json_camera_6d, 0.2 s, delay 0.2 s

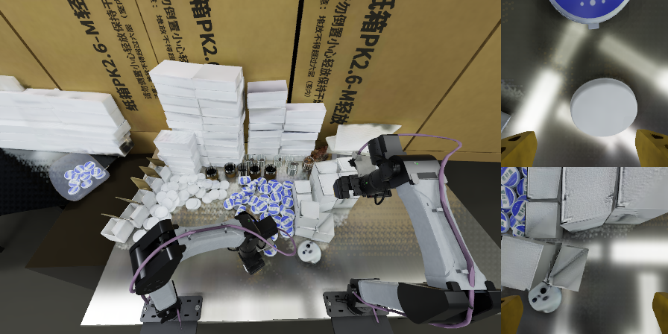R 333 77 642, -2 31 95, 100 -5 4, 90. L -6 342 745, 3 68 73, 54 61 -58, 68. Camera 826, -3 -66 -75
{"right": {"position": [0.333, 0.077, 0.642], "rotation": [-0.060, -0.950, 0.307, 0.998, -0.052, 0.036], "gripper": 0.090}, "left": {"position": [-0.006, 0.342, 0.745], "rotation": [0.843, -0.410, 0.349, 0.537, 0.609, -0.584], "gripper": 0.068}}

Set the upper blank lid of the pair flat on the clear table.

{"right": {"position": [0.283, 0.097, 0.655], "rotation": [-0.012, -0.937, 0.350, 1.000, -0.010, 0.008], "gripper": 0.085}, "left": {"position": [-0.048, 0.290, 0.740], "rotation": [0.868, -0.381, 0.319, 0.496, 0.632, -0.596], "gripper": 0.068}}
